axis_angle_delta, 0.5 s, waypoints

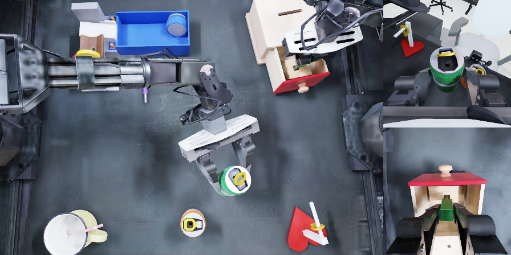R 158 -259 102, 1 2 -100, -16 99 2, 17. L -108 -74 154, -81 -24 -53, -40 90 20, 53. Camera -108 3 744, 18 0 -98, -2 -100 0

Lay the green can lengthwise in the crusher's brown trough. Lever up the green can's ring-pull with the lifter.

right position: 0.1 0.2 -1.4; rotation: -0.88 0.48 -0.03 1.4; gripper: 0.0
left position: 0.0 0.0 0.0; gripper: 1.2
